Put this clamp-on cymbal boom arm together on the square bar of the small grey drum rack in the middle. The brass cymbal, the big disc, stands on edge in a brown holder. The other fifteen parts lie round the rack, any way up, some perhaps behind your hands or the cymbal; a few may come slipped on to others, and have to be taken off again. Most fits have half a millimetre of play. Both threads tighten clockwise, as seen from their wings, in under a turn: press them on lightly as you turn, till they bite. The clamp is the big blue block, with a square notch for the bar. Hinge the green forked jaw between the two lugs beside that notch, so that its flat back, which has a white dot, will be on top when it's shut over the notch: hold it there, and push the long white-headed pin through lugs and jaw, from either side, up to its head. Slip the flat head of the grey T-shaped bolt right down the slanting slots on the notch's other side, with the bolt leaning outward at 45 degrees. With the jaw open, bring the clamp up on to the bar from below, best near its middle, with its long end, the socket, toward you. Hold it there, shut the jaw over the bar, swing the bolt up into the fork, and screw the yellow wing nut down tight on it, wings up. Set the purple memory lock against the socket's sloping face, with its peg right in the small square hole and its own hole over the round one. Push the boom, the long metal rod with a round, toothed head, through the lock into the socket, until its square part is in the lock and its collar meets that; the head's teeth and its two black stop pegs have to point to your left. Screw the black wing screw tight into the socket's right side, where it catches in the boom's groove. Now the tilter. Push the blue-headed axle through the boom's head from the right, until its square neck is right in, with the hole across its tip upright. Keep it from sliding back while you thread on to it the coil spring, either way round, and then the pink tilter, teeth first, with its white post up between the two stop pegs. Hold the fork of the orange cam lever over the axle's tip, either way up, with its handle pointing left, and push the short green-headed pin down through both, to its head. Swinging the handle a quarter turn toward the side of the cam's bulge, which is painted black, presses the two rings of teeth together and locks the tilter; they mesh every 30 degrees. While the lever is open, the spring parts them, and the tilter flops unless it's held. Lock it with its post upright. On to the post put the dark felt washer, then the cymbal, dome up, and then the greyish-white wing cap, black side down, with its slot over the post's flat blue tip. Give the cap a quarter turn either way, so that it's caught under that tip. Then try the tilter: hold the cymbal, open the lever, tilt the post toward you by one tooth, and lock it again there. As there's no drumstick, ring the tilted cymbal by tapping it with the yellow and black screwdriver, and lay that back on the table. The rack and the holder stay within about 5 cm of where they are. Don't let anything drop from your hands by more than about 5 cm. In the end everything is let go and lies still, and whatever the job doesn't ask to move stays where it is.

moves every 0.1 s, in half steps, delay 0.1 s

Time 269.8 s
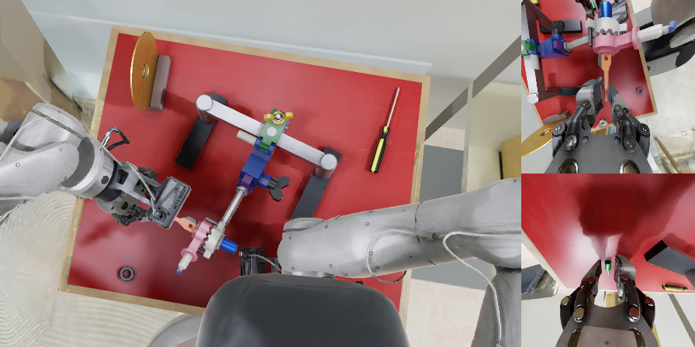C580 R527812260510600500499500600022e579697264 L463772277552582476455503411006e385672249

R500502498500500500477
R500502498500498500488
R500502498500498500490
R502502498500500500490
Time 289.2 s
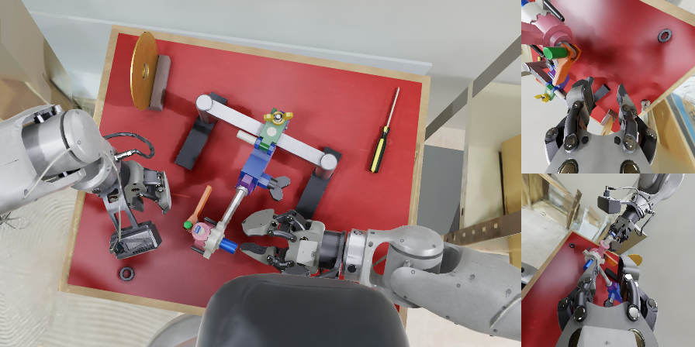C580 R494756268402513517506440579035e623721223 L458778282538591483410533471038e387674252

R508508492537492500500 L481520469497464513500
R509508494536494498500 L484520467497464513500
R509508494536494498500 L484522467497464513500
R507506494537492500500 L486522464497466513500
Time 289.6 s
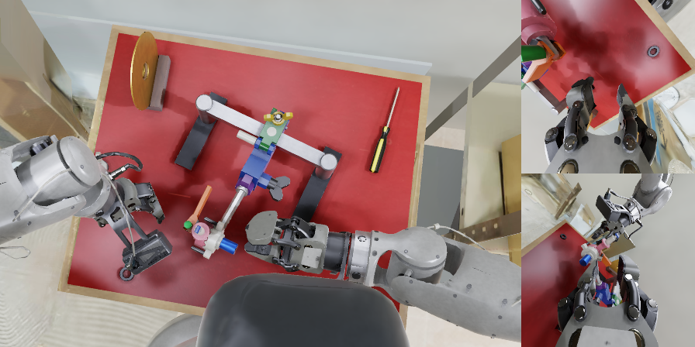C580 R496757267402509516502419559035e624721223 L454782277532594491418523447038e382678246

R507510494537492500500 L485524462497466515500
R506510492537492500500 L485526460497464515500
R504508491535492500500 L485528458497464513500e500500500
R505506493537492500500 L485530458497464513500e504498507
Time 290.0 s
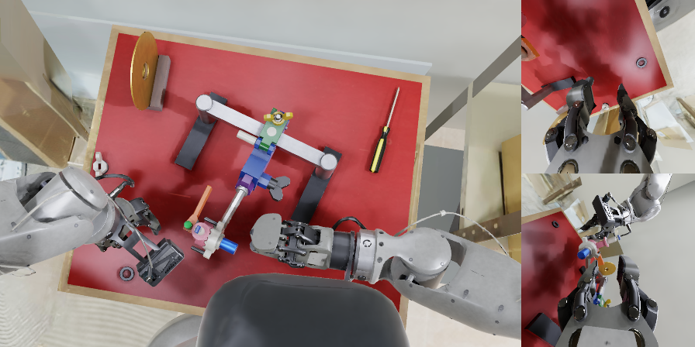C580 R497758267401504512500406534035e623722223 L451787271523597498433515427038e379681243

R505506493537492500500 L478530458496466517500
R505508493537492500500 L480532455495466515500
R505508493537492500500 L477536452495466515500
R501506494520496500500 L477534454495468515500
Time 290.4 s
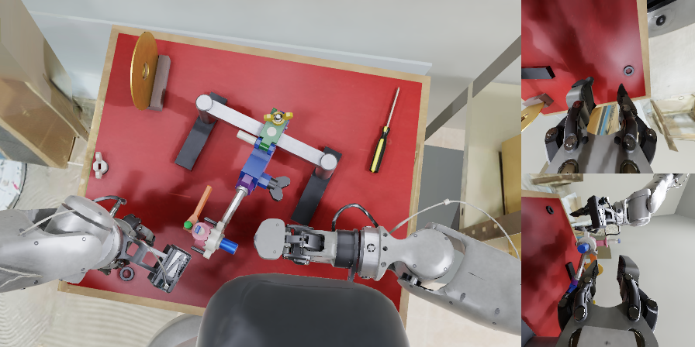C580 R499758266400501508499400506035e623722223 L447793264513599502454508412038e380682245

R499504496 L481530459495474513500
R497502497 L484524467496480509500
R497500495 L488522476497486507500e501518506
R497500495 L492520483497490505500
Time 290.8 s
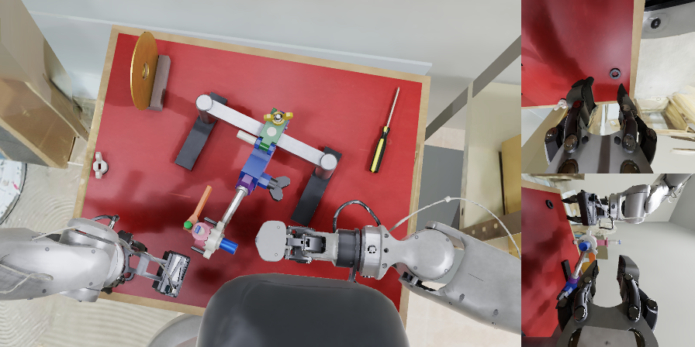C580 R499759266400501508499400500035e623722223 L443799257504600502470503405038e382684248

R497500495 L495518489497492503500
R497502497 L494516491498494502500
R497502497 L494514491498496502500
R499502496 L494512493499496504500
